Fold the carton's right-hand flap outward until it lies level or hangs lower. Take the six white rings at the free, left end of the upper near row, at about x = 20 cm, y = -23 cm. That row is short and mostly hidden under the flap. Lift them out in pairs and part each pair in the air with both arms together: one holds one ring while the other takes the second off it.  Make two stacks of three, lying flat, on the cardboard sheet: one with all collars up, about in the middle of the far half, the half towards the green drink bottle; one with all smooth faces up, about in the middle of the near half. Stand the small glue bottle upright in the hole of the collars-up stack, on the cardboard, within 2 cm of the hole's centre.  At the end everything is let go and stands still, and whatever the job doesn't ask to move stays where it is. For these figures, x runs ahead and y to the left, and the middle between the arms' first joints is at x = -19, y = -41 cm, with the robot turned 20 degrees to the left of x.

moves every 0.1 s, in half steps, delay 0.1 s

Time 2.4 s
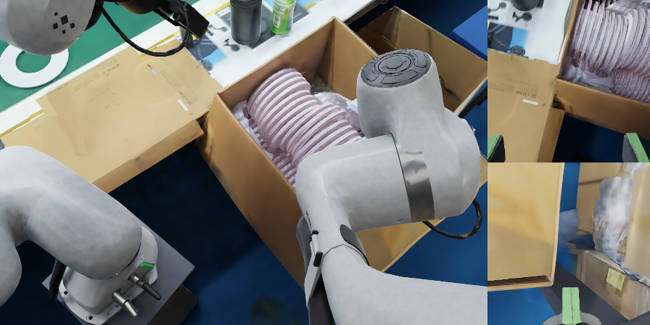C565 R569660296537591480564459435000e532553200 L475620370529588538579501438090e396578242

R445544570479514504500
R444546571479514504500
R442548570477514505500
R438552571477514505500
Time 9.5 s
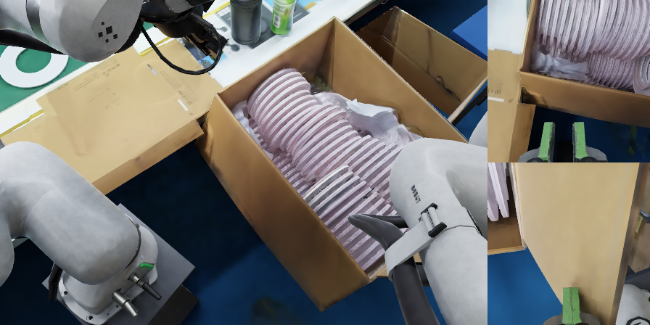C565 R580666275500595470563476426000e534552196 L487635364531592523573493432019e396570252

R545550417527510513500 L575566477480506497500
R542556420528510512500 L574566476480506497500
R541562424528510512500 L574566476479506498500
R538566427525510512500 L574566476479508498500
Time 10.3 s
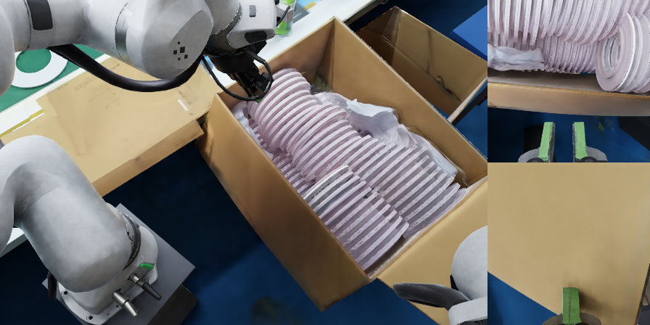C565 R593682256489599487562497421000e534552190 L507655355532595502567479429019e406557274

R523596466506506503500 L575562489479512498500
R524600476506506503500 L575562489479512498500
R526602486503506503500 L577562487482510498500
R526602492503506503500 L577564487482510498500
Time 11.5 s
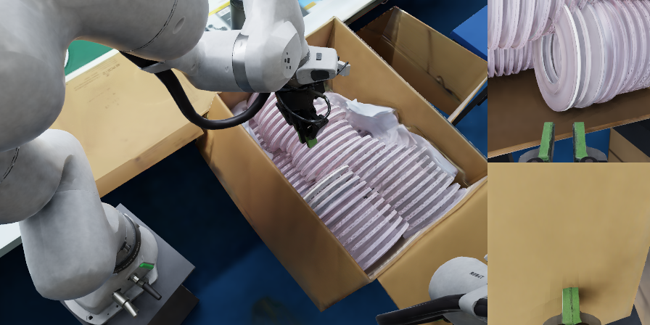C565 R599717258486599490562501422000e569555215 L536684344531590470556457429019e446553303

R504444496500508497500 L560566478486508497500
R499416493500508497500 L550564474489506497500
R494404494501508496500 L539554477492504497500
R492400491501506496500 L532544478494504497500
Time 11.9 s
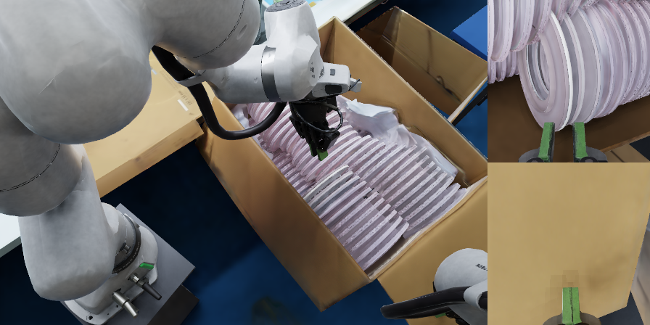C565 R600713259486598489561500421000e567554214 L543695341529588463554453430019e459557307

R487408490504506496500 L527536482496502496500
R486422488503506497500 L524530485
R486436488504504499500 L520526489
R485450487504504499500 L517522492
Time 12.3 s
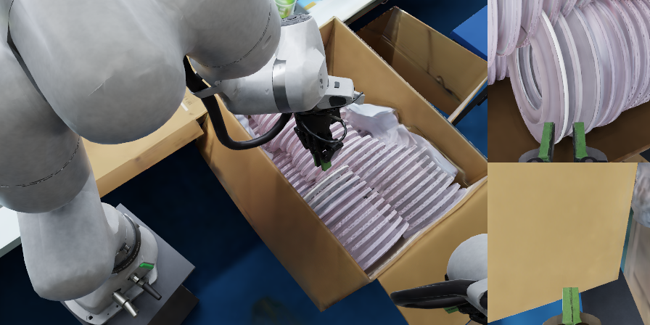C565 R601700261487599489561499421000e555551206 L546701338528587460553451431019e466560309

R486464488504506499500 L516516496
R486470488504506501500 L516512496
R486472488504506501500 L514510497
R486472488504506501500 L514510497
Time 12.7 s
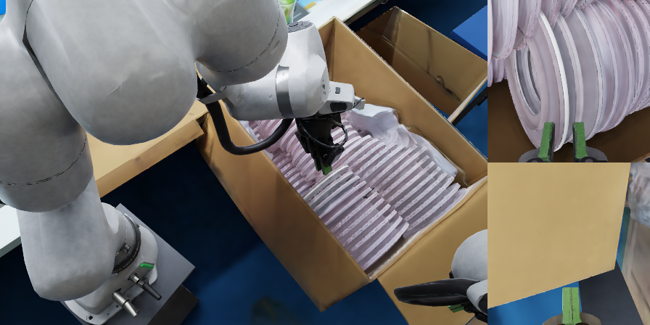C565 R600696261488599489561498421000e551551203 L547703337528587460553451431019e468561309

R487470490504506501500 L513510496
R489470491506506500500 L513510496
R489472491506506500500 L514510497
R489478491506506500500 L513506499
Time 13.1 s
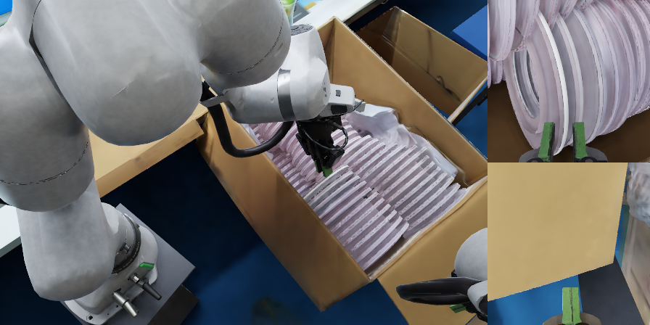C565 R600693261488599488561498421000e548551202 L547704336528587460553451431019e469561310

R489484491504506501500 L511504500
R489488491504506501500 L511502500
R489490491504506501500 L510502502
R489492491504506501500 L510502502
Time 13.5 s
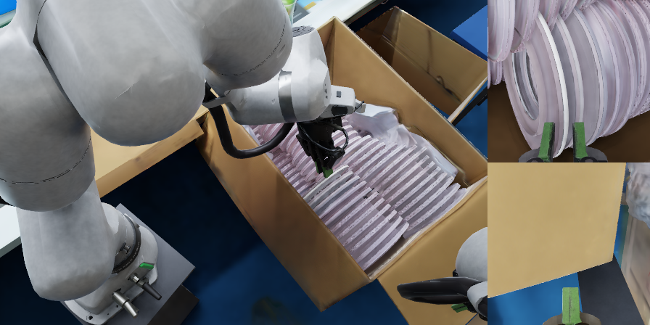C565 R600692261488599488561498421000e547551201 L548705336529587460553451431019e469562310

R489492491504506501500 L508502500
R492492491 L504502499
R495494489
R497498489
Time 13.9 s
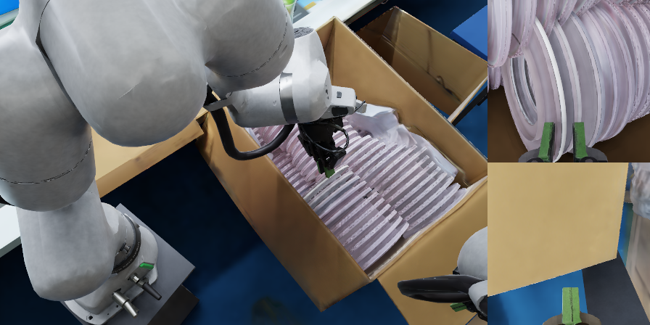C565 R599691261487599490560500420000e546551200 L549705336530587460552450430019e470562310

R497500491
R500502494
hold
R503502503
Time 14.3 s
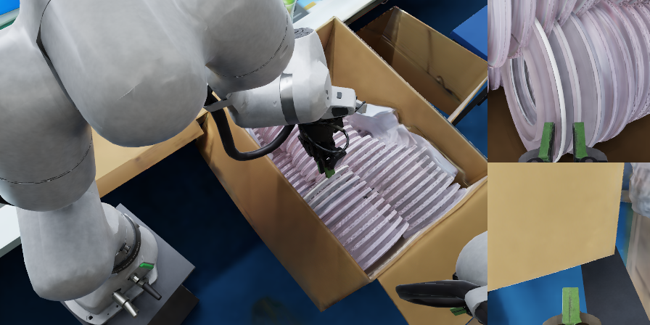C565 R598691259487599490559500419000e544551198 L549705336530587461552450430019e470562310

R504502504
R504502504
R504502504
R503502503
R501502504
R501502504
R501502504
R501502504 L500502500
R501502504 L501506499
R501502504 L500516497
R500502503 L501524496
L501530496
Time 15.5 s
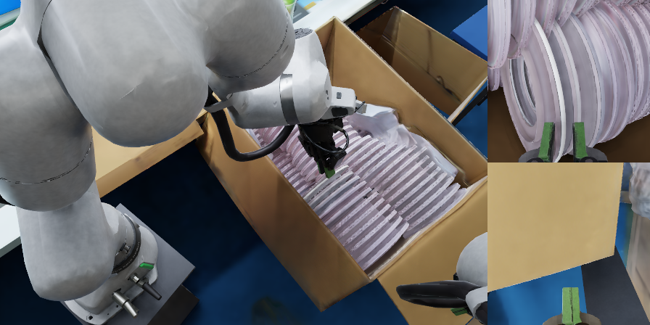C565 R598691259488599491559500419000e544551198 L549706336531587460552450431019e470562310

L503532494
R500500508500502506540 L503530497503502503500
R498494516501506510540 L504526501507502507500
R495484530502514520540 L503520503520502514500
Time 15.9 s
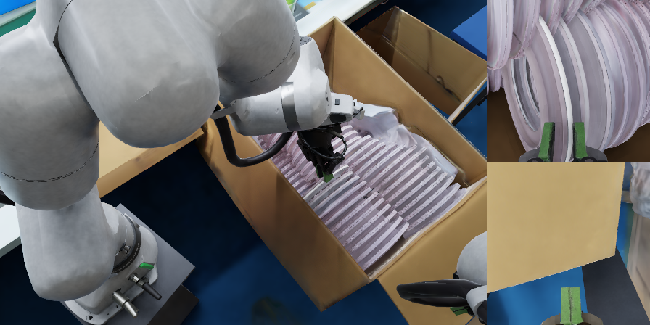C565 R598691260487599491559500419009e544551199 L548710335530587461552451430019e473564310

R492476541504520530540 L501516504529502522500
R492468552504524538540 L499514501536500532500
R493464559505526543528 L493512501539500535500
R495464564505528545514 L486514505542498535500
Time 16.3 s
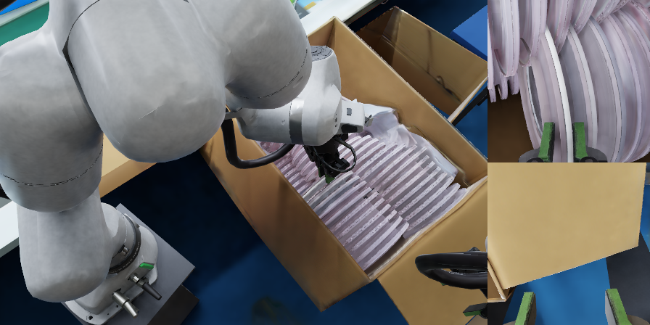C565 R597687266473596496549510414064e549551201 L550712336521594473555466424019e475564307

R495466564505528545500 L481516510545498535500
R495466564505528545500 L480516511538498530500
R495466561505528545500 L481516510532498525500
R495464561503530547500 L484512510521498516500
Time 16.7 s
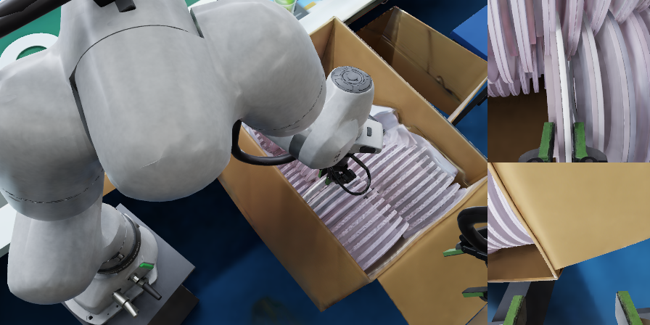C565 R596682276453588505533523408071e558551206 L549714336506600493559491419019e478565300

R496462559502530545500 L487510510513498510500
R499462559502532545500 L488506511508498506500
R498462561502532545500 L491502511507498504500
R496460559501532547500 L491500511507498504481
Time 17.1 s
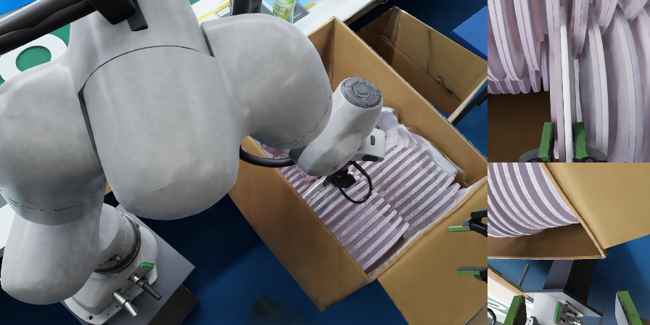C565 R595676287434573519510533406071e567554211 L549715336502600498559497419019e480566297

R496460559501532547500 L490498510506498506481
R498458558499530545500 L493500507504500504482
R498458558499530545500 L493500507503500503490
R496458557499530548500 L496486507501500501490
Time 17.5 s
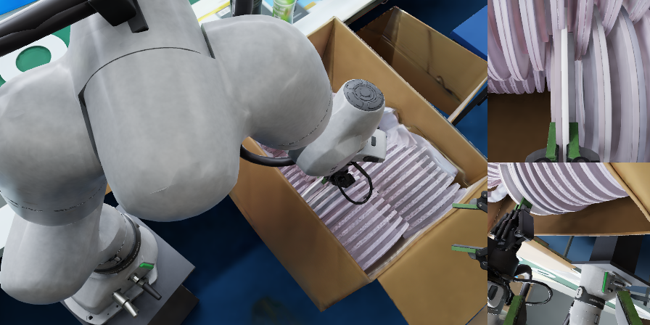C565 R594671296425558531491536407071e574556214 L548715336501600500559499419010e480566296

R496458557499530548500 L497472508501500501490
R498458555499530548500 L503444511
R498458555499530548500 L508416511
R498460549501526544500 L515388513
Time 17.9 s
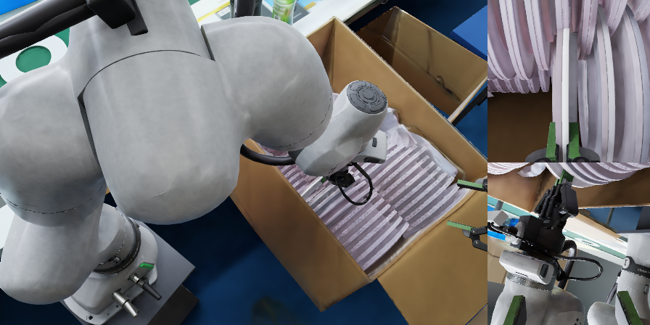C565 R593665307419537546466534413071e580559217 L548713337499600502559503419010e478565296

R496462545499524540500 L517370517
R498466538498520535500 L515374516496498496490
R495466535498518535500 L514378509494500494490
R495464535498518535500 L513382502494500494490
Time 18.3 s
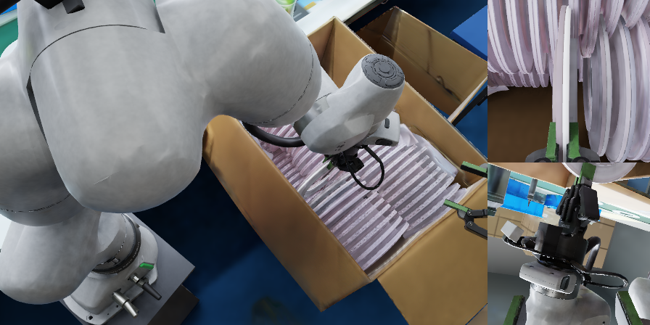C565 R593661313420524556451530418071e583561219 L550700341498600502559503420010e471560297

R494466537499518534500 L508384500494500497490
R491468537499518534500 L501382501
R488470534498516532500 L496380504
R484470532498516532500 L491380503
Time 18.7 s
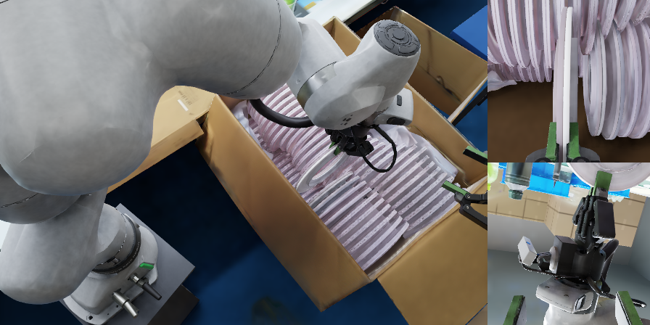C565 R594657321424510565438523425071e585563221 L551684343499600502560502420010e460556299

R474476531498512527500 L480382508496496499490
R466480531497508523500 L472384511496494499490
R458484529495506518500 L467386512496492496490
R453488532494502514500 L463388513496492496490
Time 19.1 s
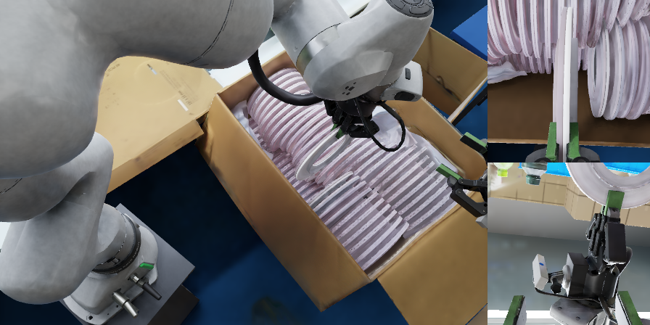C565 R592654327428502569432519429071e586564222 L548672346498600502562503421010e452553300

R447494534493502510500 L459388515496490496490
R444498537493500507500 L459388515494490497490
R443500539493500504500 L459388515496490496490
R443500536493500504500 L460388516497490497490
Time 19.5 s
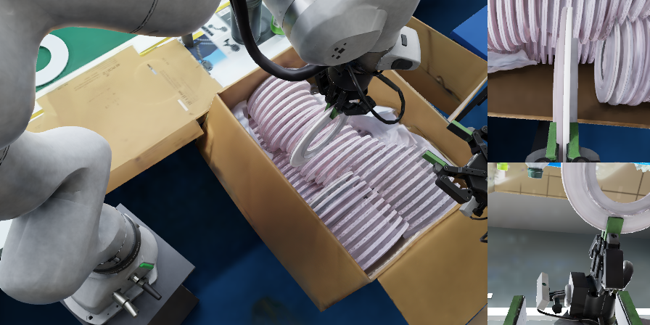C565 R586653333429499570431517430071e585564224 L543659350499600501566502425010e441552302

R446500536493500504500 L460388516497490497490
R438500543493500504500 L463394513497492497490
R433502548493500504500 L467400509497492497490
R425502555493498504500 L479426501
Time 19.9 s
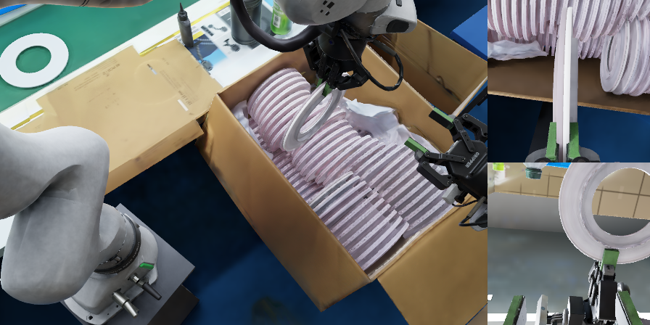C565 R577653340429499570431517430071e582564226 L536645355499600501571501430010e433551302

R424502559494498503500 L487448493
R428500561494498503500 L496466487
R437500558 L499474484
R450500546 L499476484
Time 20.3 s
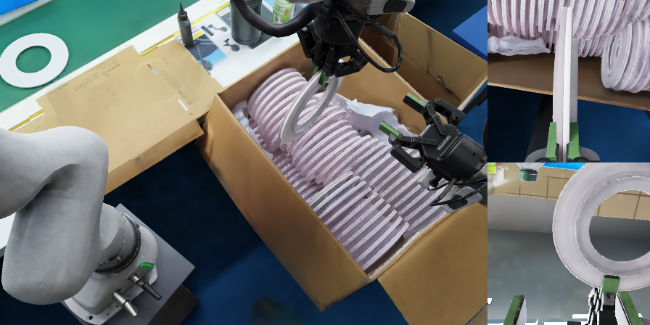C565 R568653348429499570431516430071e580564229 L535641356499600500573501431010e430551303

R460502539 L500476486
R467502532 L499476487
R471500528 L499480493
R473500524 L499488496
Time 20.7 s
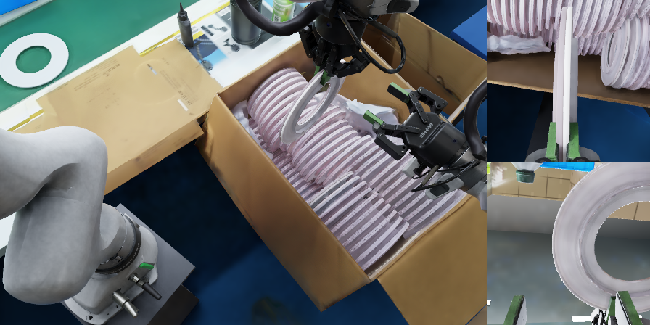C565 R562653354428500570431516429071e579565232 L535639355499600501572501431010e429551302

R476500521 L497496497
R480500517
R480500517 L500506497
R480500517 L503506497
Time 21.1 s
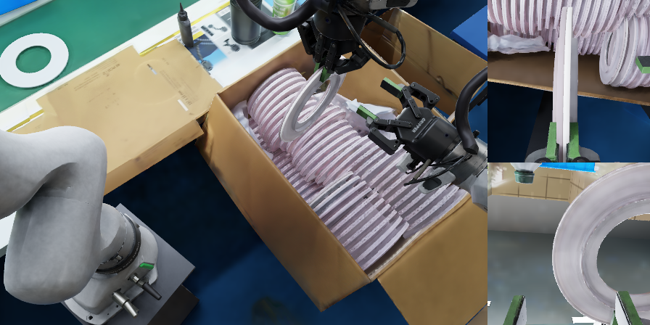C565 R560653356428499570431515429071e579566233 L534637355500600501572501431010e428551302

R478500518 L503506497
R480500514 L503506497
R484498510 L503506497
R489498505 L503506497
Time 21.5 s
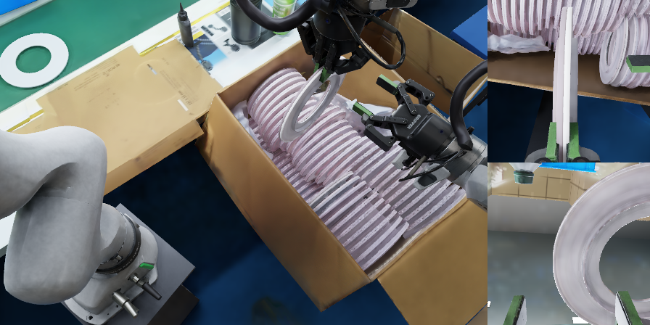C565 R558653358428499570431515429071e579566234 L534638355500600500572501431010e428551302

R493498504 L503504497
R493498504 L504502499
R491500503 L504500499
R491498503 L506500500
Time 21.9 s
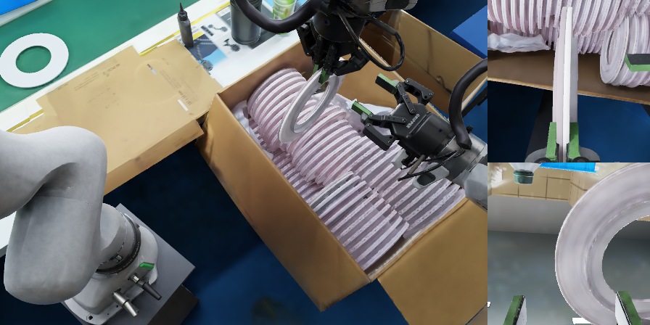C565 R557653359428500570431515429071e579566235 L534638354499600500572501431010e428551302

R493498501 L506500500
L504500501
L504500501
L504500501
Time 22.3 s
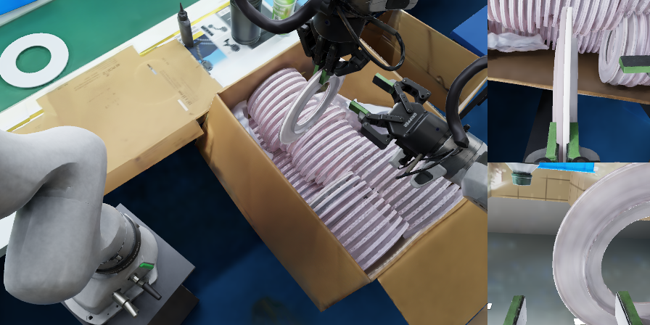C565 R556653359428500570431514429071e579566235 L534638354500600500572500431010e428551302

L503500503
L503500503
L503500503
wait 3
R494500503
R489500508
R470504521
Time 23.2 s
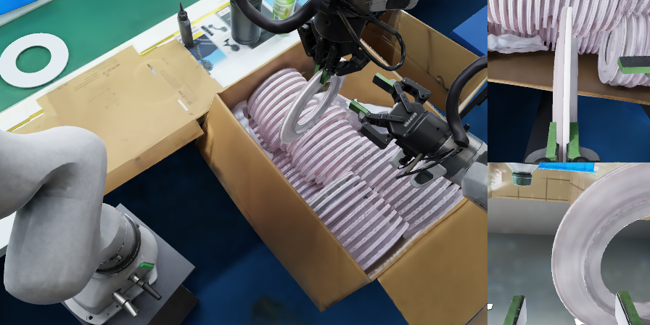C565 R556653359428500570431513429071e578566235 L535638354500600500572500430010e428551302

R454506533
R444510540
R444512543
R454512542
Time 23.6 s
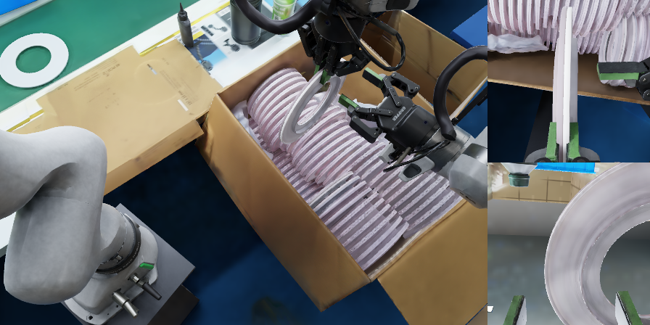C565 R549653363428501570431513429071e577567236 L535638354500600500572500430010e428551302

R465512539
R477512531
R485512525
R493510518
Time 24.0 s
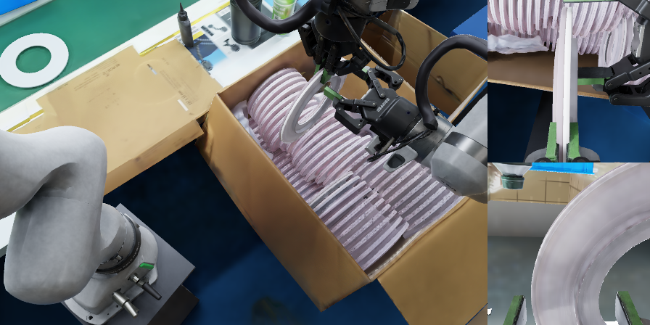C565 R544653367428501570431512429071e576568239 L535638354500600500572500430010e428551302

R497510511
R498510510
R498510507
R498508507
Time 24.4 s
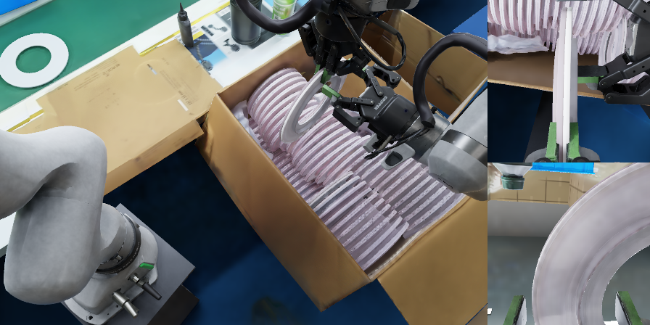C565 R544653368428501570431512429071e576569240 L535638354500600500572500430010e429551302

R498508507
R497508506504500499460
R497508506504500499460
R497504503503500500460
R499502501500500500460
